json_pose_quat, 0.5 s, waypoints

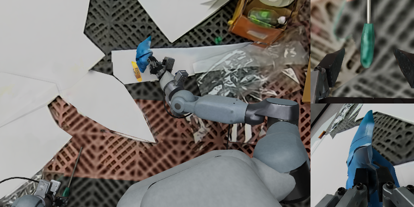R 549 -107 175, 92 14 -37, -13 -78 -62, 9. L 129 484 96, 0 -1 -100, -63 -78 1, 68. Camera 142 28 1333, 16 -7 -98, -38 -92 0
{"right": {"position": [0.549, -0.107, 0.175], "rotation": [0.239, -0.794, 0.234, -0.508], "gripper": 0.009}, "left": {"position": [0.129, 0.484, 0.096], "rotation": [0.003, 0.943, -0.333, -0.001], "gripper": 0.068}}

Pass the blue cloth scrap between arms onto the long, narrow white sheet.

{"right": {"position": [0.519, -0.213, 0.094], "rotation": [0.233, -0.796, 0.236, -0.507], "gripper": 0.000}, "left": {"position": [0.128, 0.485, 0.096], "rotation": [0.003, 0.943, -0.333, -0.002]}}
